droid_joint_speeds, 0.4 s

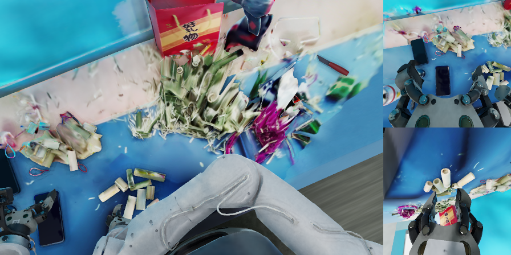R joints -6 -111 -23 -76 -36 -31 80, 300 154 79, 36 -7 -93, 62 76 19, 48. L joints 84 -85 -118 -116 61 -33 -70, 447 352 179, 76 -21 -62, -24 -97 3, 121. Camera 226 -12 1148, 22 -10 -97, -40 -91 0

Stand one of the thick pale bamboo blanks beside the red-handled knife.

[0.07, -0.17, -0.12, 0.16, 0.12, -0.09, -0.08, 0.62, 0.00, 0.00, 0.00, 0.00, 0.00, 0.00, 0.00, 0.00]
